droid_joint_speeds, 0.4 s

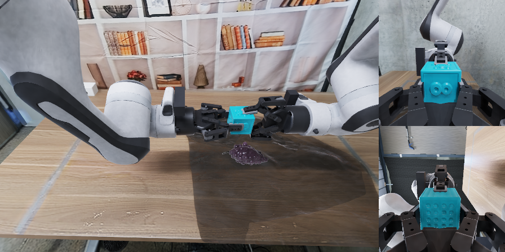R joints 9 26 -23 -128 84 75 -110, 482 -97 212, -1 100 1, 1 1 -100, 47. L joints 25 28 -35 -130 -89 107 109, 481 -72 212, 0 -100 0, -100 0 0, 43. Camera 80 58 536, 76 -2 -65, -2 -100 0

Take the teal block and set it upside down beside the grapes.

[0.01, 0.00, -0.01, 0.00, 0.00, 0.00, 0.00, 0.92, 0.00, 0.00, 0.00, 0.00, 0.00, 0.01, 0.00, 0.00]
